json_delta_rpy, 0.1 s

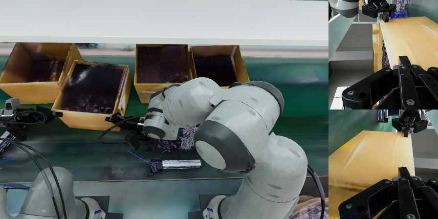R 394 222 145, 27 94 -19, 5 19 98, 0. L 418 450 149, 13 -99 -11, -2 11 -99, 1. Camera -8 -11 942, 50 -4 -87, -2 -100 3

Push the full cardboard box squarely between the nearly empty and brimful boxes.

{"right": {"position": {"x": 3.3, "y": -1.4, "z": 0.6}, "rotation": {"roll": -0.1, "pitch": -0.2, "yaw": -0.3}}, "left": {"position": {"x": 4.1, "y": 0.7, "z": 0.6}, "rotation": {"roll": -0.1, "pitch": -0.2, "yaw": 0.7}, "grip": 0.00}}
